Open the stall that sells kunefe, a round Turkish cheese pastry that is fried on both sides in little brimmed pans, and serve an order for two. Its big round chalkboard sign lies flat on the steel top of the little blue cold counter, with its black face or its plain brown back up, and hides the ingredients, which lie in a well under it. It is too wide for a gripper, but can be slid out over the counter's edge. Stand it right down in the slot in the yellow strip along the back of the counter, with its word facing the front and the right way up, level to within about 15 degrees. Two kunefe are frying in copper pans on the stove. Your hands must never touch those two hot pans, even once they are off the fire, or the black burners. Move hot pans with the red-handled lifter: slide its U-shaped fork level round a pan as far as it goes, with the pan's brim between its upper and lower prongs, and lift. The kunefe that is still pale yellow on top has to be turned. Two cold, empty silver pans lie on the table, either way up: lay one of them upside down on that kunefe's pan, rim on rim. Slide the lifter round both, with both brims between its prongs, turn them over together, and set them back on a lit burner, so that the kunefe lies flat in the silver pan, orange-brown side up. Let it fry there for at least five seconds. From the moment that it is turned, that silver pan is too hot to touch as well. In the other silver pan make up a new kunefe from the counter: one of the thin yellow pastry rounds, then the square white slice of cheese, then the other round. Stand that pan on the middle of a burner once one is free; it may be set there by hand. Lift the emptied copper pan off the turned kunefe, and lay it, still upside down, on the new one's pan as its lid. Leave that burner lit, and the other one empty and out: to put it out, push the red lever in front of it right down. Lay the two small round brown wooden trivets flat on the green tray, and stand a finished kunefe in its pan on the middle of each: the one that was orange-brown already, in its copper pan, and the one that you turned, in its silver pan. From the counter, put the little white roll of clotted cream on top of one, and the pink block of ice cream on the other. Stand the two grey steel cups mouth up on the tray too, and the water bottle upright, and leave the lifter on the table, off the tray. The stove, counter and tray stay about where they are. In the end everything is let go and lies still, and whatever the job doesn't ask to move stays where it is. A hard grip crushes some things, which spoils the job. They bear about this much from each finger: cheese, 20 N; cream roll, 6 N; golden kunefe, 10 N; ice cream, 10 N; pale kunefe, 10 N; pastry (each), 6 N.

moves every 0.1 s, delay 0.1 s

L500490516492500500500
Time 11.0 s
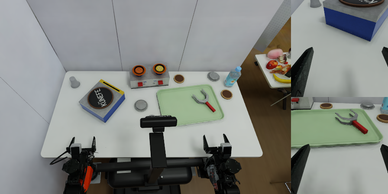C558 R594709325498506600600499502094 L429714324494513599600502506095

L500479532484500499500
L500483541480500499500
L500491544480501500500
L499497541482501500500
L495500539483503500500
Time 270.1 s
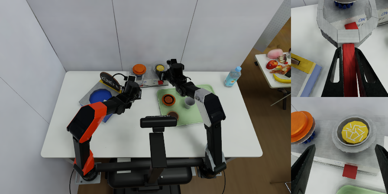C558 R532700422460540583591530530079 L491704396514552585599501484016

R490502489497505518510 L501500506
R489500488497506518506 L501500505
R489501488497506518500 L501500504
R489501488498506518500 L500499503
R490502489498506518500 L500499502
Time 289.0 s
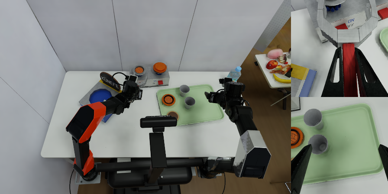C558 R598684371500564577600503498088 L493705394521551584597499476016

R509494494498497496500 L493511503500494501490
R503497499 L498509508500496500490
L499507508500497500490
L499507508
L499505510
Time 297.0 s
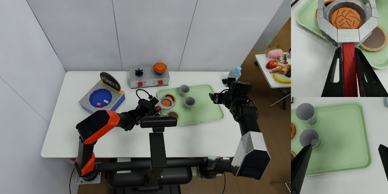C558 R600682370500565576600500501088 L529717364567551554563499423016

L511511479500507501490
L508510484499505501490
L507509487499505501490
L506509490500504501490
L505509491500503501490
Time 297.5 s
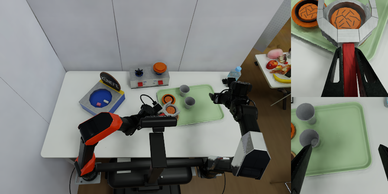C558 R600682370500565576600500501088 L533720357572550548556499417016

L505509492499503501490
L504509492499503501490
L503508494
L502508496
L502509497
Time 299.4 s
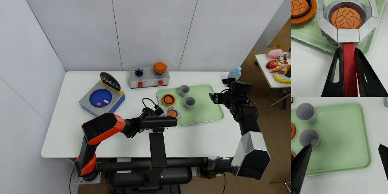C558 R600682370500565576600500501088 L535724355573551546554499416016

L504512504
L503513503
L502509503
L502509503
L501508502
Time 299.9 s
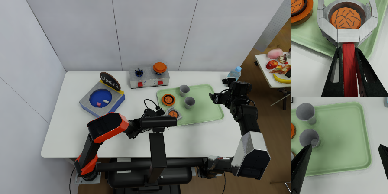C558 R600682370500565576600500501088 L537729355573551545553499415016

L500507502
L499507502
L499507502
L499507502
L498507502
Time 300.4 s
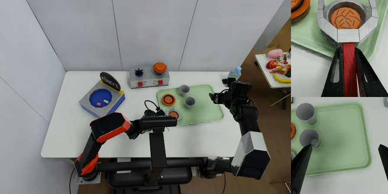C558 R600682370500565576600500501088 L538731356574550545553499415016

L498505502
L498504502
L497503502
L497503501
L497504501
L498503501
L499502501
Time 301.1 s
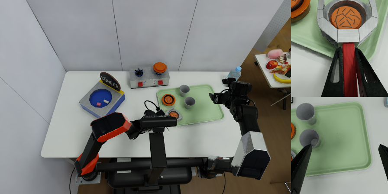C558 R600682370500565576600500501088 L537732356573551545553499415016

hold
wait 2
L498499499499500502490
L496497498498500504490
L494496497498500503490
L492495495499500502490
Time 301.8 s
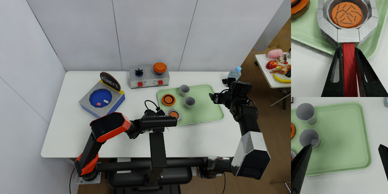C558 R600682370500565576600500501088 L536732355572554544553499415016

L490495494
L488495492
L487496492
L487498491
L486498491
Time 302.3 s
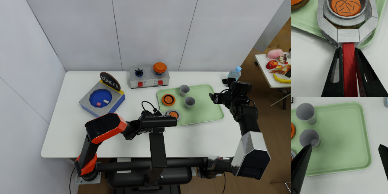C558 R600682370500565576600500501088 L531731352571555544553499415016

L485498490
L483498489
L483497489
L485496490
L487494491
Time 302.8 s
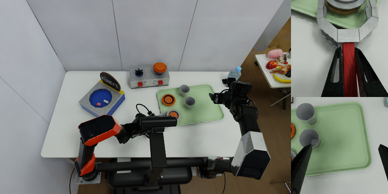C558 R600682370500565576600500501088 L523731348571556544553499415016

L490490493
L493486495
L488487503501497498490
L481490510502494497490
L472498517503491496490
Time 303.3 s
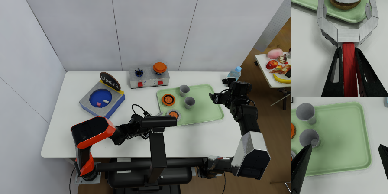C558 R600682370500565576600500501088 L517728347570555546555499417016

L470503519504490495490
L471507517503491496490
L480507510501494498490
L486511507501496499490
L490511506501497498490
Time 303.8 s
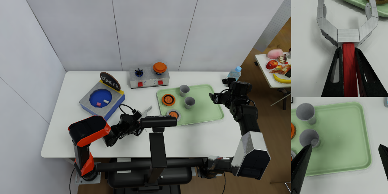C558 R600682370500565576600500501088 L506729354566547558566500425016

L490513506500497499490
L491513504500498500490
L495507502
L498507500
L501507500
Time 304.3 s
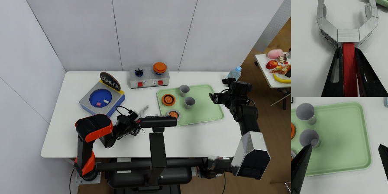C558 R600682370500565576600500501088 L502733356565546560568500427016

L501508500
L500510499
L500508499
L500507499
L501504500500500500522
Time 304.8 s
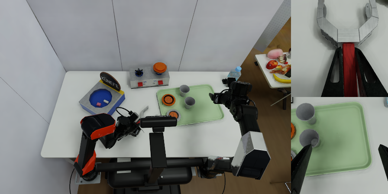C558 R600682370500565576600500501088 L502736356565546561568500427016

L500503499499500500522
L500503499499500500518
hold
L500502499
L500502499
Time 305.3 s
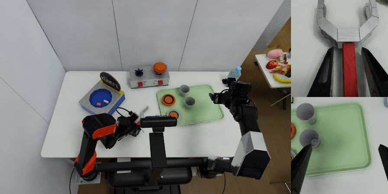C558 R600682370500565576600500501088 L502737357565546561568500427037

hold
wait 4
L489491492
L478483483500499501500
L480472498498496501500
L488467517497493502500
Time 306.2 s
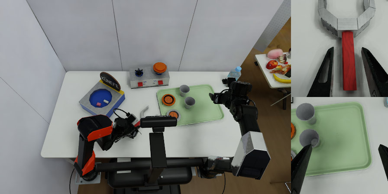C558 R600682370500565576600500501088 L497735352563551559569499428037

L497464534499491501471
L502467536499491500471
L503473537497491501482
L502482527498494502500
L502482529498494502500
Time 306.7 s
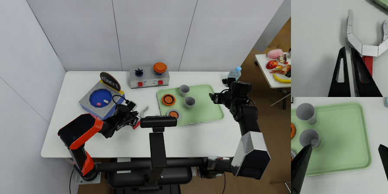C558 R600682370500565576600500501088 L497723367553556564578497437005

L502485532496492503500
L503482539496491503500
L502488528497494503500
L501490528497493503500
L502491532495492504500
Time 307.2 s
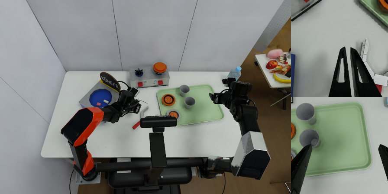C558 R600682370500565576600500501088 L497717380543563564584497447005

L503488539495491504500
L502492529497494503500
L502495529497494504500
L502495533495492505500
L503493538495491504500
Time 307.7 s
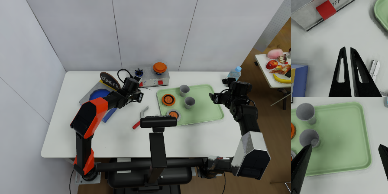C558 R600682370500565576600500501088 L498712396531570564591498458005

L502497529496494503500
L502502525497495503500
L501504522497495503500
L501505521497496503500
L501505517498496503500
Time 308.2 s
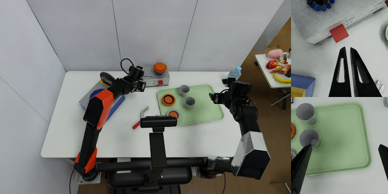C558 R600682370500565576600500501088 L498711407523575562594499465005

L500504512499497502500
L501506507
L500507505
L499507505
L499507505
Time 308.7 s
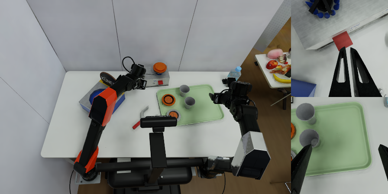C558 R600682370500565576600500501088 L499715411520576561595501468005

L499504503
L500503502
L500504502
L500503502
L499502501
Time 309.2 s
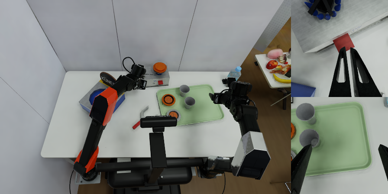C558 R600682370500565576600500501088 L499716412520576562595501468005

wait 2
L499499501
L500506504
L500514508
L500518508
L499520505
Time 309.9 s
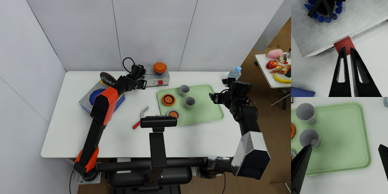C558 R600682370500565576600500501088 L499720414520576562595501469005

L500512502
L500509501
L501508501
L500507500
L500508498
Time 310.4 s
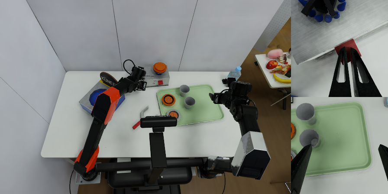C558 R600682370500565576600500501088 L499723416520575563595501469005

L500509498
L499509498
L499509498
L499509498
L499509498
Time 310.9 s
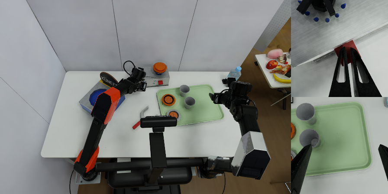C558 R600682370500565576600500501088 L499726416520574564595501469005

L499507498
L499505498
L499505498
L499505498
L499504498
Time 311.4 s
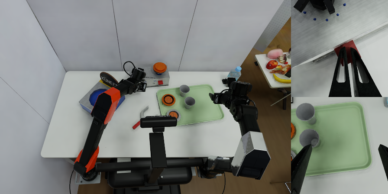C558 R600682370500565576600500501088 L499727416520575563595501469005

L500503499
L500502499
L500502500
hold
hold
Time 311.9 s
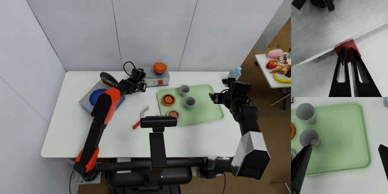C558 R600682370500565576600500501088 L499727415520575563595501469005

hold
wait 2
L498489495
L496479489
L491467478
L488457472
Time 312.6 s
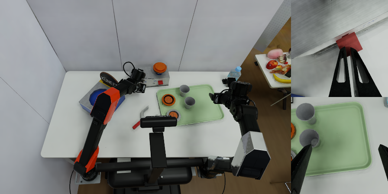C558 R600682370500565576600500501088 L496726411518578560595502469005

L484459469504500497534
L483466469504501497534
L480474470503500498521
L488480482504500498500
L486481484504501497500
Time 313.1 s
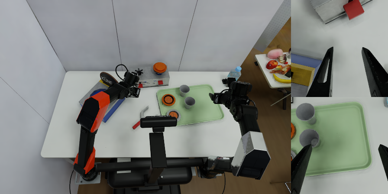C558 R600682370500565576600500501088 L488716397519578559595502468038

L479483481504501497500
L472484475504500498500
L481483485505500498500
L481484487505501497500
L475486486505501497500
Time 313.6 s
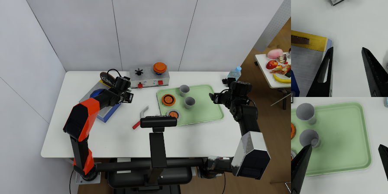C558 R600682370500565576600500501088 L480714388522576561594501465038

L466487481504501498500
L478486488504500498500
L477487491505500497500
L472490490505502497500
L462491488505501498500
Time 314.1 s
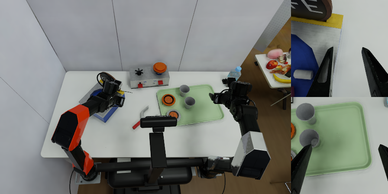C558 R600682370500565576600500501088 L467714380525576560592500462038

L476489493505500498500
L476490495505500498500
L474493495505502498500
L468495495505499499500
L477493497505499499500
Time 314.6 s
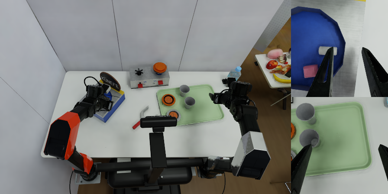C558 R600682370500565576600500501089 L453713376528574561591499459038

L483497501504500499500
L487499504504501499500
L489501505504500499500
L493499505503500500500
L498500505
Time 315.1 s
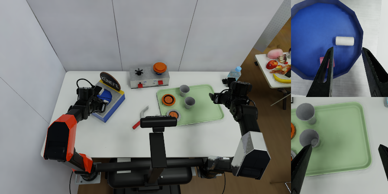C558 R600682370500565576600500501088 L447715376529572563591499458038

L501500507
L503501508
L503501507
L503500506
L503499506
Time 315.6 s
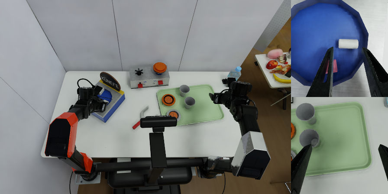C558 R600682370500565576600500501088 L448717378530572563591499458038

L503498505
L502497503
L501495503
L501494503
L501494503
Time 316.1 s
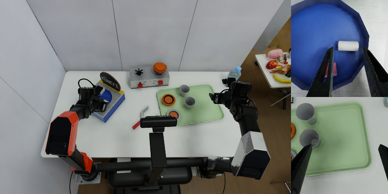C558 R600682370500565576600500501089 L448718378530572562591499458038

L501495502
L501495502
L501497501
L500498501
L500498500
hold
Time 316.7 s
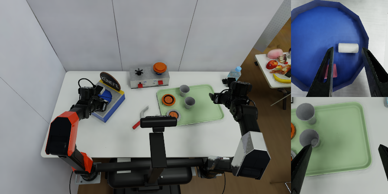C558 R600682370500565576600500501089 L448717379530571564591500458038

hold
hold
hold
L500502501
L501503501500502500500
L502504502500503500500
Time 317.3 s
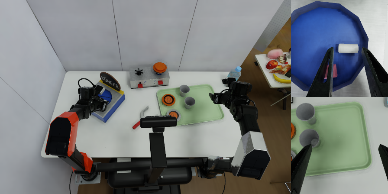C558 R600682370500565576600500501089 L448717379530571564591500458038

L501506502500504500500
L501507502499503499500
L500507501
L500507502
L500507501
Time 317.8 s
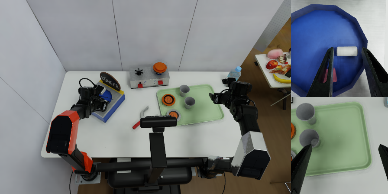C558 R600682370500565576600500501089 L449718380533570563589500454038

L500506501
L501506501
L501504501500501500495
L500504500500501500495
L500503500499500500495
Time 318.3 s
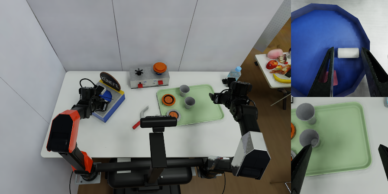C558 R600682370500565576600500501089 L449719380533570564589500454034

L500502500499500500495
L500502500499500500495
hold
hold
hold
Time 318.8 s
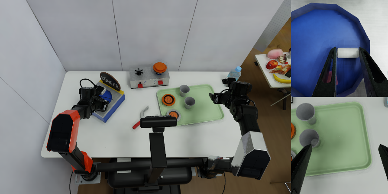C558 R600682370500565576600500501089 L449720381533570564589500454030

hold
L500486500
L500471500
L500474501
L500483501503500500500
L500495499
L499498499
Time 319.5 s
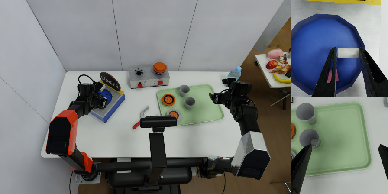C558 R600682370500565576600500501089 L450713381533570563589500454030

hold
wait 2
L515499501500502500500
L530500502500503500500
L541501503501505500500
L528503502500504500500
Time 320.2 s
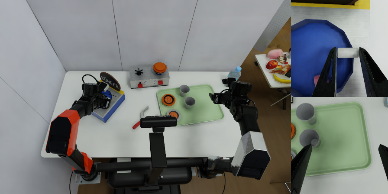C558 R600682370500565576600500501089 L458713381534571562587500451030

L527502503500504500500
L531502504500503500500
L541502503500505499500
L528503503500504500500
L528503503500504500500
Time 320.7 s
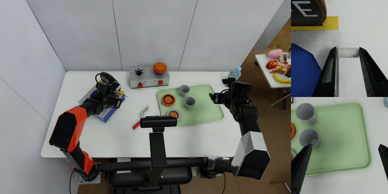C558 R600682370500565576600500501089 L473713382539571559584500445030

L533502504500503500500
L541502504500505500500
L528503503500503500500
L527504503499503500500
L532504503499503500500
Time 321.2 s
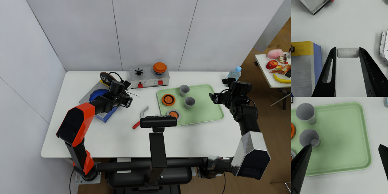C558 R600682370500565576600500501089 L486714384541570558581500442030

L541504503500505500500
L528505502500504501500
L527505502499503501500
L532504503499503500500
L541504503500505500500
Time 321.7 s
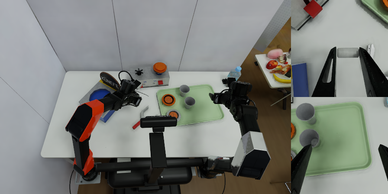C558 R600682370500565576600500501089 L501713386545569556577500437030

L528506502499503501500
L528506502499502501500
L532505503499503500500
L541505502500505500500
L528507501499503501500
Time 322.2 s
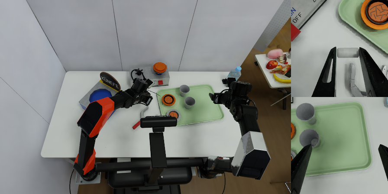C558 R600682370500565576600500501089 L517714387548569553573501432030

L528506502499503501500
L532505503499503500500
L540504503500504499500
L528507501499503501500
L524509502499502501500
